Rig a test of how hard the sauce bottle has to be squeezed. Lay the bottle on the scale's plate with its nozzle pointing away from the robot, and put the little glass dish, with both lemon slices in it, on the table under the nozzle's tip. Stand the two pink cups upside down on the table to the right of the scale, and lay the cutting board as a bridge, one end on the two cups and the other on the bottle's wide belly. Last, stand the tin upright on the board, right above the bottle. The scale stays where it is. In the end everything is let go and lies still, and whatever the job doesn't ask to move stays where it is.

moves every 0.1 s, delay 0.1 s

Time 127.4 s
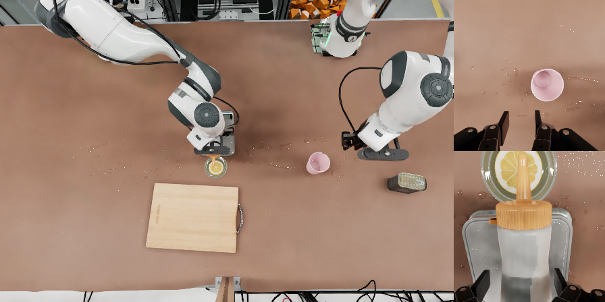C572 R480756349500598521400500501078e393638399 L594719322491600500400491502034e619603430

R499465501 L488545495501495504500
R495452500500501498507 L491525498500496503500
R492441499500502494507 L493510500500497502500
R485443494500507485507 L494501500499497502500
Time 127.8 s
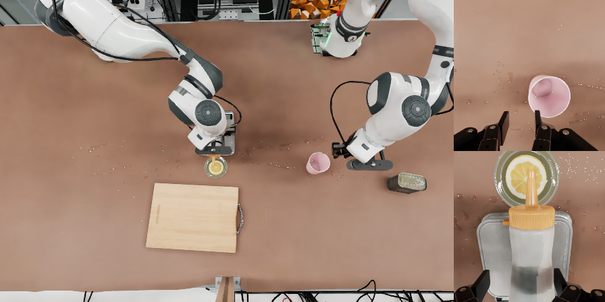C572 R482749346501598519400501501082e392636400 L592734320489599501401489500034e619608422

R477449492501510477500 L494498500499497502500
R468460489502512470500 L494498501499497502500
R461469489502513468500 L495498501500497502500
R460474490502514468500 L496498502
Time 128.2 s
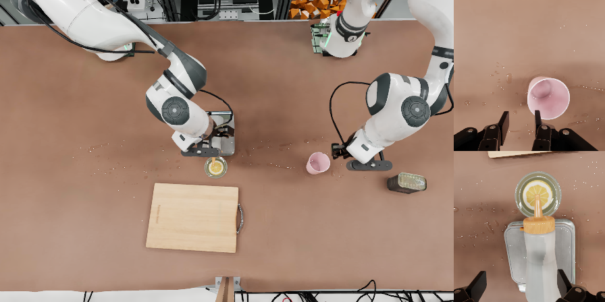C572 R481734338526595518404525510085e381628401 L591734320488599500401488499034e619608421

R463476491502514468500 L497499502
R467476491503514468500 L499499502
R470475491504513468500 L500499502
R472475489505513468500e440503498 L501499502
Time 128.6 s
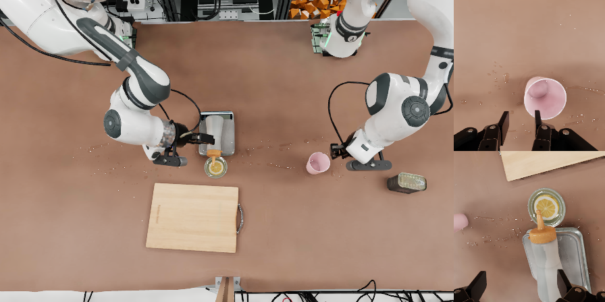C572 R471725329563577513423558525085e361624400 L590734320487599500401487497034e619608421

R476476486505512466500e437515492 L501499502
R479478483506511465500 L501499502
R481479481507511464500 L501499502
R483477480508510463500 L501499502
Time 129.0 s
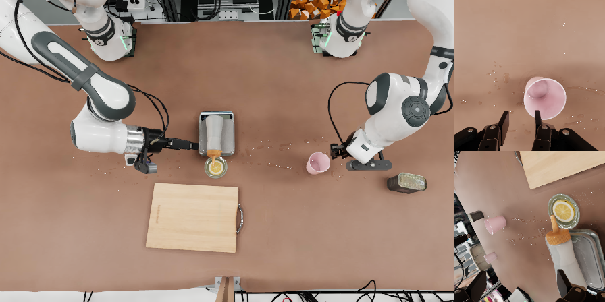C572 R464718323582556509445576534085e346627398 L590734320487599500401487497034e619608421

R484474480509508461500 L501500502
R486472480509507462500
R488470478509506463500
R492473481507505469500
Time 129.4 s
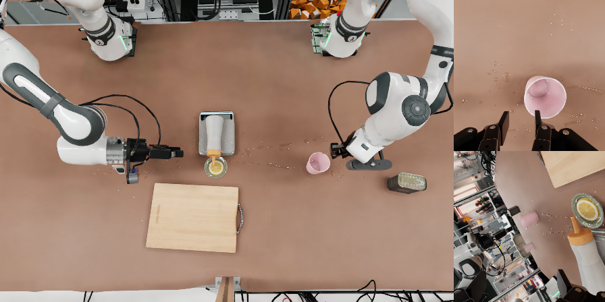C572 R457714316596526506474586544085e330640393 L590734320487599500401487497034e619608422

R496476486506504475500
R501480493503503484500
R504482499502503490500
R505484503501502494500
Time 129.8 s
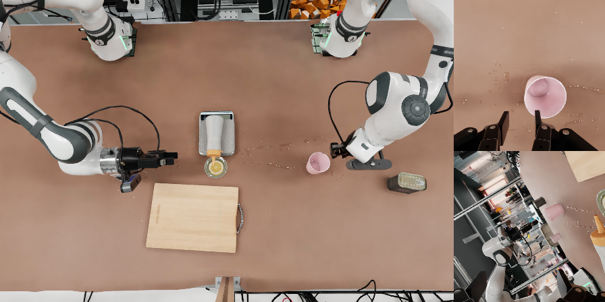C572 R454711311600504504494587550085e323654390 L590734320487599500401487497034e619607422

R504485505501501496500
R503488505501501497500
R502490506501501497500
R501493506
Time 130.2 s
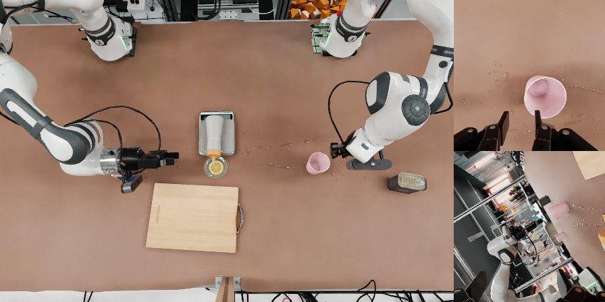C572 R455709310600502503496587550085e323655390 L590734320487599500401487497034e619607422

R500496507
R499499507
R499501507
R499501505
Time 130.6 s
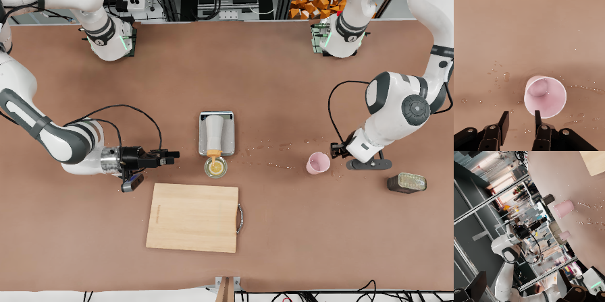C572 R456707311600500503499586550085e322655390 L590734320487599500401487497034e619607422

R499501503
hold
hold
hold
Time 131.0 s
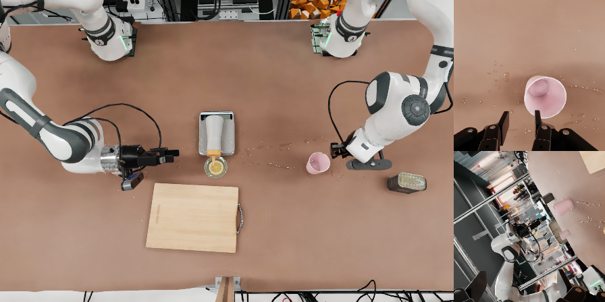C572 R455707312600500503499586550085e322654391 L590734320487599500401487497034e619608422

hold
L498508499
L497517499
L495529498
L492540497
R501502500 L491547496
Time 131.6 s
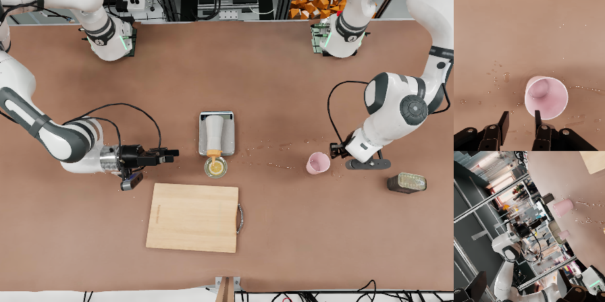C572 R455707312600500503498587550085e322654391 L590737321487599499401487497034e619609420

R500502499 L490549496
R500502499 L491542495
R500502499 L493534495
L495525495
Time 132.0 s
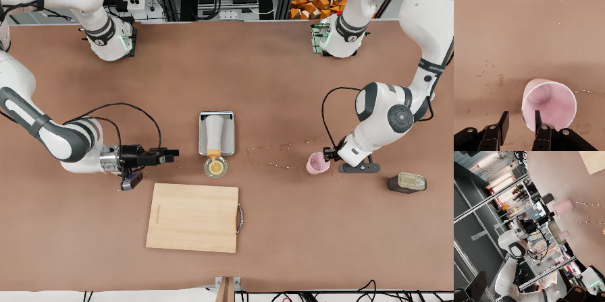C572 R455707312600500503498587550085e322654391 L588748321486599500401486496034e618612415

L496520494
L497514494
L498510494
L499508494
